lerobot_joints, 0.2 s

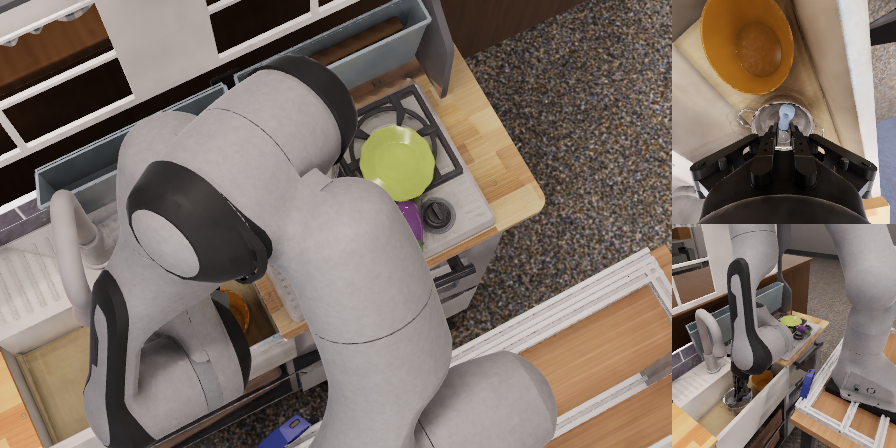R joints 0 39 31 -158 22 205 75, 313 218 -66, 11 23 -97, -88 47 1, 16. Camera -61 124 1433, 26 -13 -96, -46 -89 0
{"j1.pos": 0.3, "j2.pos": 38.9, "j3.pos": 30.9, "j4.pos": -157.5, "j5.pos": 22.4, "j6.pos": 205.4, "j7.pos": 75.4, "grip.pos": 19}

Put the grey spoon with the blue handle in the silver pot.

{"j1.pos": 0.3, "j2.pos": 38.9, "j3.pos": 30.9, "j4.pos": -157.5, "j5.pos": 22.5, "j6.pos": 205.4, "j7.pos": 75.4, "grip.pos": 35}
